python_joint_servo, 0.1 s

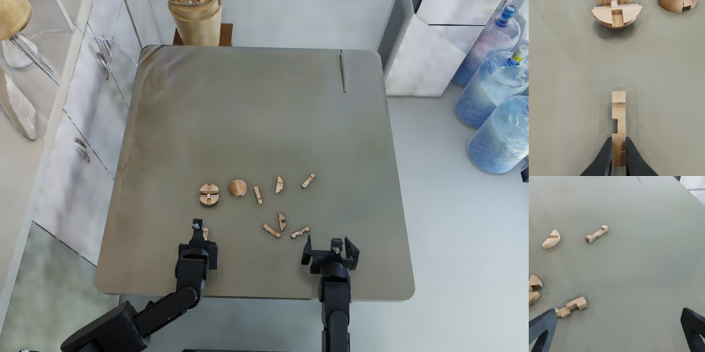R joints 5 4 -2 -105 -6 0 31, 439 -224 67, 93 1 -36, 0 -100 -3, 99. L joints 21 -23 -56 105 19 55 -64, 425 121 41, 64 -1 -76, -2 -100 -1, 10. Camera 78 -49 1154, 45 0 -89, 3 -100 1
right.servo_j([0.091, 0.067, -0.027, -1.831, -0.099, -0.002, 0.544])
right.gripper.move(0.099)
left.servo_j([0.374, -0.394, -0.977, 1.829, 0.325, 0.968, -1.115])
left.gripper.move(0.010)

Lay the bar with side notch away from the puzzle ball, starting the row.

left.servo_j([0.336, -0.389, -0.982, 1.845, 0.297, 1.014, -1.106])
left.gripper.move(0.002)
